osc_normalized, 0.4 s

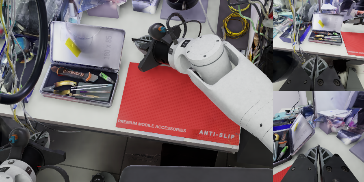R 561 133 55, 52 71 -47, 80 -59 -1, 0. L 295 327 75, 77 1 -64, 2 -100 0, 0. Camera 26 12 856, 43 12 -89, 7 -99 -10

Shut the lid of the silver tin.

[0.038, 0.147, -0.012, -0.009, 0.002, 0.027, 1.00, 0.000, 0.000, 0.000, 0.000, 0.000, 0.000, 1.00]
